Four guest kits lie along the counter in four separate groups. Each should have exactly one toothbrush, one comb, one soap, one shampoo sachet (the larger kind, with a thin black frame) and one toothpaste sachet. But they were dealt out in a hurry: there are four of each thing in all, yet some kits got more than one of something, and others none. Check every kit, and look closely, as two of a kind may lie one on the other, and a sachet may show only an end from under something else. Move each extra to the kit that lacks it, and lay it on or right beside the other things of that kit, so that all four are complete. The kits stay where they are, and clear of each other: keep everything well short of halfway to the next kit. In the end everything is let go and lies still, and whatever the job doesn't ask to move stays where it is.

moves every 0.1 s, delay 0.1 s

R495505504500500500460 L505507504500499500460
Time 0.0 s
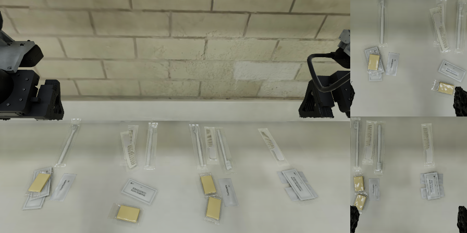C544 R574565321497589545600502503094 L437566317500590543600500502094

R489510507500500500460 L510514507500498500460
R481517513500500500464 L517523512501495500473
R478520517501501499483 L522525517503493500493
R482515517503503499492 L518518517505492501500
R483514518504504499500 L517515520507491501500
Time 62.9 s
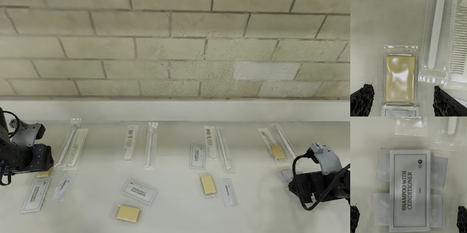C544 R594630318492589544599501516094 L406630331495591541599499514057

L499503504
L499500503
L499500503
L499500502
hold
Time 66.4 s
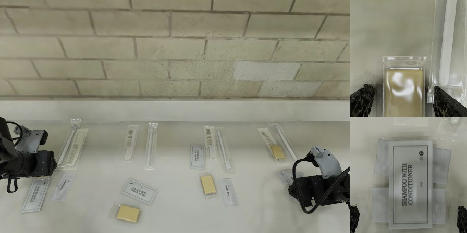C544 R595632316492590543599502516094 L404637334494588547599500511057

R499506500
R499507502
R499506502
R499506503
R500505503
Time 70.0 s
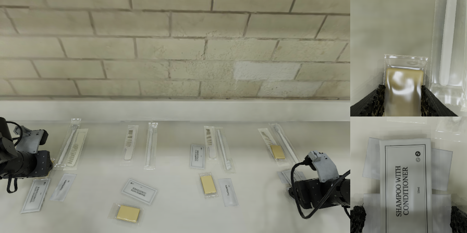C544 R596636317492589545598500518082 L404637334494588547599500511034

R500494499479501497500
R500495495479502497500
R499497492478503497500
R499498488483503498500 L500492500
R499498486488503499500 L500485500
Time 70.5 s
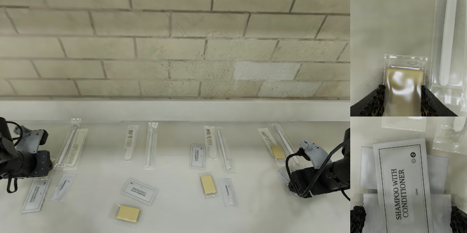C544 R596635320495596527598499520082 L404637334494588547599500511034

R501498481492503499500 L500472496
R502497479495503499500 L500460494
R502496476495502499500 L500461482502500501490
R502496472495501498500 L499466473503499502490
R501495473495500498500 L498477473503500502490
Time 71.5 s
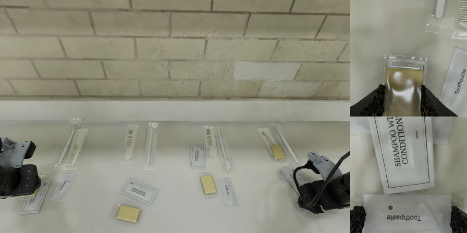C544 R599636308497598518599500516082 L407630316496592539599499514034

R498483477495498499500 L501507501506502502490
R497475483496498499500 L496504508508502503490
R498470488497499499500 L494502512509501504490
R500469492 L493501513509501503490
R501470494 L494501512508501503532
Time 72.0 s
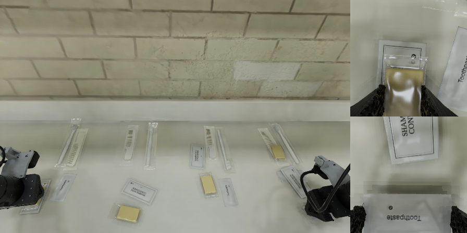C544 R599631302496599515599502517082 L409635312497593538599498513034

R499475493 L495500510507501502532
R499477493498500498500 L496499508506501502522
R499479493498500498500 L496497509506501502500
R500479494498500498500 L496497509506501502500
R501479494 L496497509506501502500
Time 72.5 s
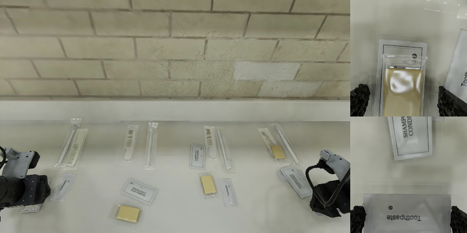C544 R599625302495599515598502517082 L408636312497592538599498513066

R501479495 L496497509506501502500
R500481494499500497500 L496497509506501502500
R500483494499500497500 L496497508506501502500
R500486494499500497500 L497497506504501501500
R501487495 L498498504503501501500
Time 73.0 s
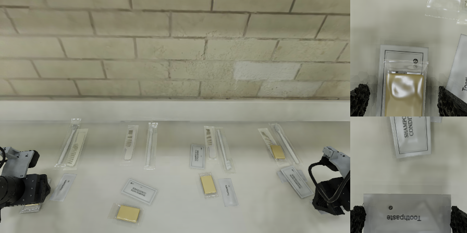C544 R599622302495599515598502517082 L408636314496591541599499513066

R501488495 L498498504
R502488496499500497500 L498498503
R502488496499500497500 L499499502
R502488496499500497500 L499499502
R501488496 L499499502
R501488496 L499499502
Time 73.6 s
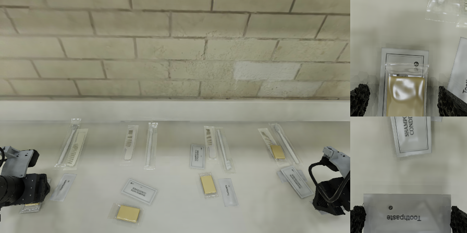C544 R599622302495599514598502517082 L408635314496590542599499512066

R501489497 L499499502
R500491497
R500492497
R501492498
R501492498
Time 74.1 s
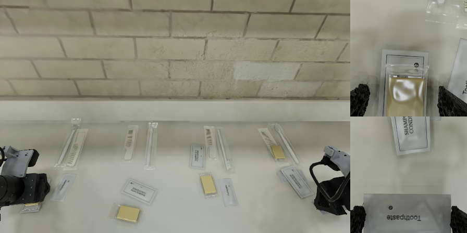C544 R599621301496599514599502517082 L407635314496590543599499512066

R501492498
R501492498
R500492498
R500493498
R500496498
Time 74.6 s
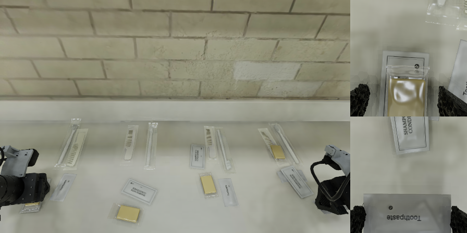C544 R599620301496599514599501517082 L407635315495590543599499512066

R500498498
hold
hold
L501502499500502499500
L502505498500504499500
L502507498500504499500
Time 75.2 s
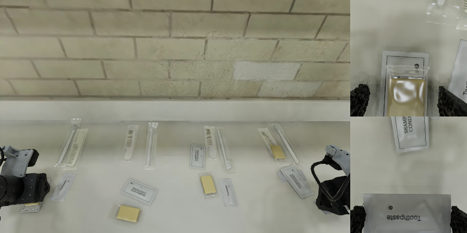C544 R599620301497599514599501517082 L407635315496590543599499511066

L502508499500503499500
L502508499
L501508500
L503510498
L500500500500500500500
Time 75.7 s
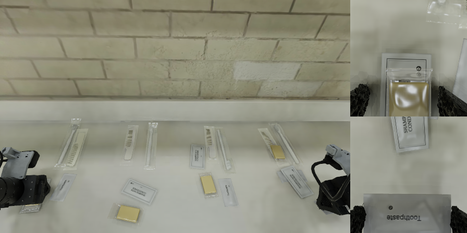C544 R599619301497599514599500517082 L407637315497589545600499508066

L500500500500500500500
hold
hold
L501500499499500500473
L501500499499500500473
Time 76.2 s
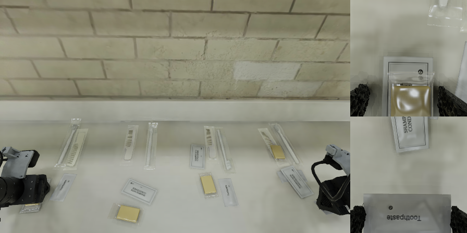C544 R599619301497599514599500517082 L406637316496589546600500508059

L501500499499500500486
L501500499499500500494
L501500499499500500494
L501500499499500500494
L501500499500500500504
L501502500
L500503500
L500504501
L500500500
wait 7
R498491501 L500500503
R497482501 L500500507
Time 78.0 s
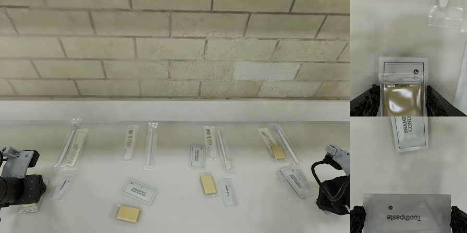C544 R599619301497599514599500517082 L406637316496589546600500508045

R483479505502501500500 L500500511
R469481507 L499500514
R466489504501502502500 L499500514
R464497504500505503500 L499500512
R463503505500507504500 L498500512
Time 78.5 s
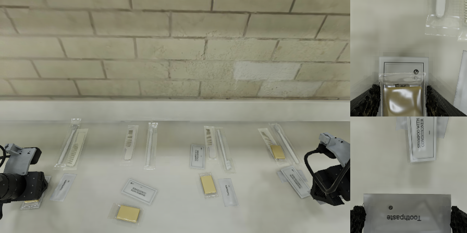C544 R592611304500598518598497520082 L406637318497588546600500507044

R455507507500507504500 L498500512
R465510503500508504500 L498500511
R467510504500509503500 L497500510
R467509507501509502500 L497500509499497501500
R459509511502508501500 L497500510
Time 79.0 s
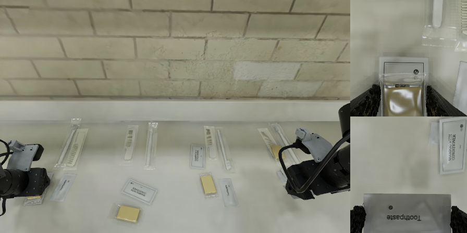C544 R576610306497598520598500519082 L407637321498588547600499506044

R470509510503509501500 L497500508
R472508512504510500500 L497500507
R470508515505510500500 L496500505
R462508518506509500500 L496500505
R472508516505509500500 L496500505
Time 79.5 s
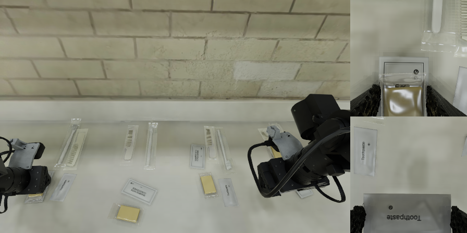C544 R561611308496598521598500518082 L407637322497589546600499507044

R473509516505511500500 L496500505500498501516
R470510518504510500500 L496500505500498501516
R461511520504509500500 L497500504500498501510
R470509519504509501500 L497500503
R470505523507510501500 L497500503
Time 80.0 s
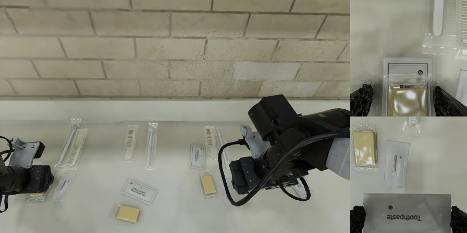C544 R546613310497597522599500516082 L407637323497588547600499507059

R466501526509510501500 L497500502
R457502528509508501500 L497500502
R466503525507508501500 L497500503
R467503525507509501500 L497495503
R464503525508509501500 L497490502
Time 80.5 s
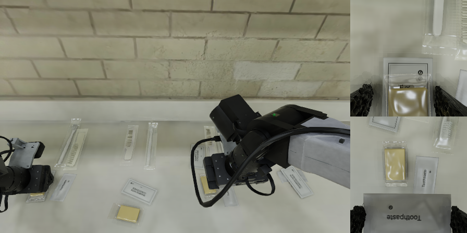C544 R534614313497597526599499513082 L407637323497588547600499507059

R456503526508508501500 L497485502
R465504523508507501500 L497484502
R466504523508508501500 L498476503
R463504523508508501500 L498468502
R455505524508507501500 L498460502
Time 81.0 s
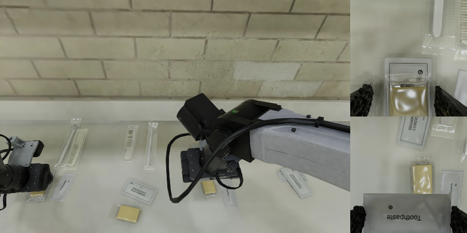C544 R520614318499595530600498508082 L407635323498589545600498507059

R463506521507506501500 L498463502
R465506520507507501500 L499463500
R463506521507507501500 L501464498
R455506522507507501500 L501460498
R464508518506506500500 L501464498
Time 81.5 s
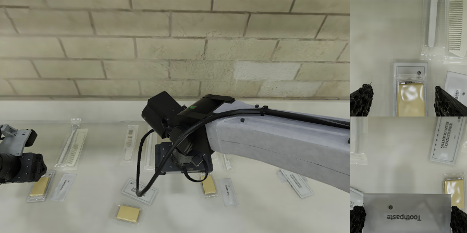C544 R504614323499594535600499506082 L405625324497589546600499507059

R466509517505506500500 L502468497
R465510517505507499500 L503473496
R458510518505506499500 L502471497
R468513512504505498500 L501473498
R473521509503506497500 L501477499
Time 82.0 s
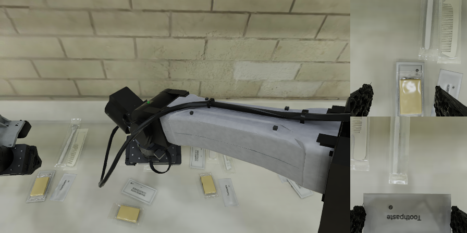C544 R487613329496591541600503503082 L405617324498589545600499507059

R474526510503506496500 L502482498
R467531513504506496500 L501485499
R476543508503505496500 L500484500
R488551504502505496500 L500484501502499502500
R497547504502504497500 L500484501502499502500
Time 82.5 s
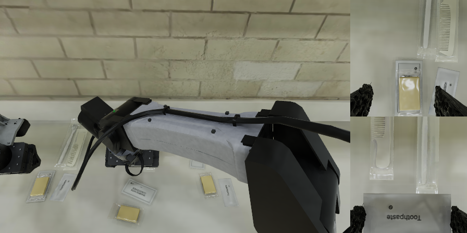C544 R476620331499590543600501501082 L406616324498590544600498507059

R498546505503504499500 L500484501502499502500
R498546505503503499500 L499484501502498502500
R498542505503503499500 L499484501502498502500
R498538505503503499500 L499484501502499502500
R498530504502503499514 L499484501502499502500
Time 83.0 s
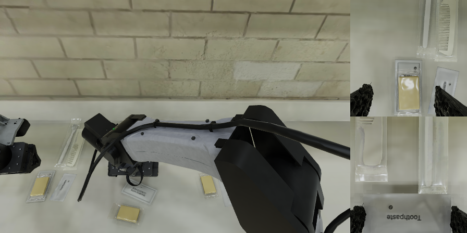C544 R476629331501590543600500499082 L406616323499590544600498508059

R499525503502503499513 L499484501502499502500
R500522502502503499509 L499485501502499502500
R500521502502502499500 L499485501502499503500
R501522502502502498500 L499485501502499503500
R502522501502502498500 L499485501502499502500
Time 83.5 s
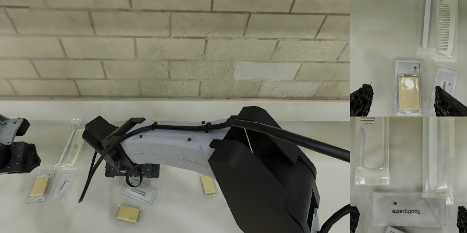C544 R475632332500590543600501499094 L406616323499590544600498508059

R502522501501502498500 L499485501503499502500
R503522500501502497500 L499485501503499502500
R502513501501502498500 L499485501503499502500
R502504501501502498500 L499485501503499502500
R502490501501502498500 L499485501503499502500
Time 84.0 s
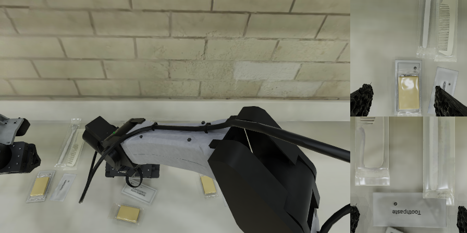C544 R475632332500590544600501499094 L406616323499590544600498508059

R501476501502502498500 L499487501502499502500
R501475501502502498500 L499490501
R503473500502502498500 L500496500
R505473499502502498500
R504471499502502499500
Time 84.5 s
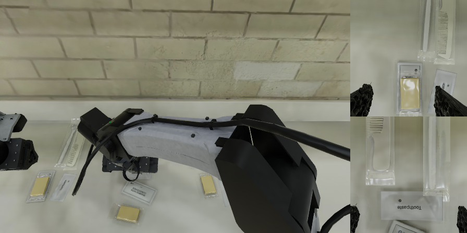C544 R474626332500590543600500499094 L406612324497589546600499508059

R503471500503502499500
R503476500503502499500
R504481500502502499500
R504484500502502499500
R503484500502502499500
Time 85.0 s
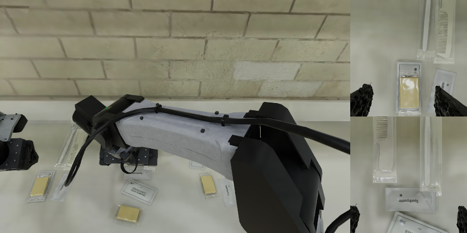C544 R474618332501590543600500499094 L406613324497589546600499508059

R503484501503502500500
R502484501503502500500
R503484501503502500500
R502486502503502500500
R502489502503502500500
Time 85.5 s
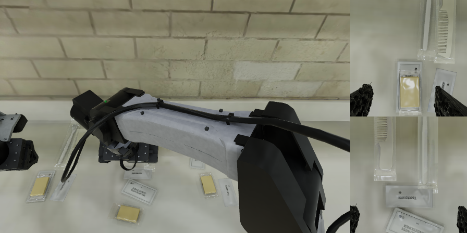C544 R474615332501591542600499499094 L406612324496589546600500509059

R502491502503502500500
R502492502503502500500
R501492502504502501500
R501492503504502501500
R501492503504502501500
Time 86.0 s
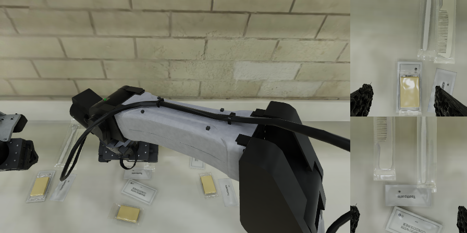C544 R475614331502591542600499499094 L406612324496589546600500509059

R501493503504502501500
R501494503503502500500
R501494503503502500500
R501494503503502501500
R501494503503502501500
R501494503503502500500
R501495503503502500500
R501494503503502501500
R501495503503502501500
R501495503503502500500
R501495503503502500500
R501495503503502501500
R501495503503502501500
R501495503504502501500
R501495503504502500500
R501495503503502500500
R501495503503502501500
R501495503503502501500
R501495503503502501500
R501495503503502501500
R501495503503502501500
R501495503503502501500
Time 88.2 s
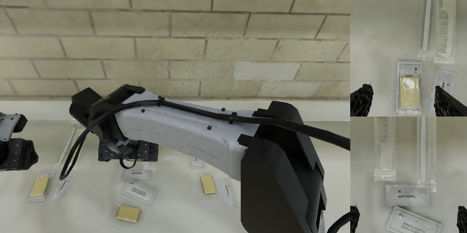C544 R475613331502591542600499499094 L406612324496589546600500509059

R500496502503502500500
hold
hold
R499502500
R499502499
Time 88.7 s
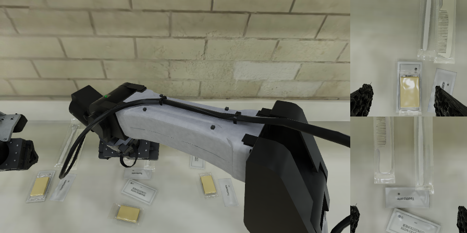C544 R475612332502590544600499497094 L406612324496589546600500509059

R499502499
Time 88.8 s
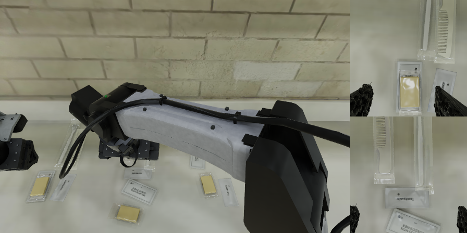C544 R475612332502589545600499497094 L406612324496589546600500509059

done
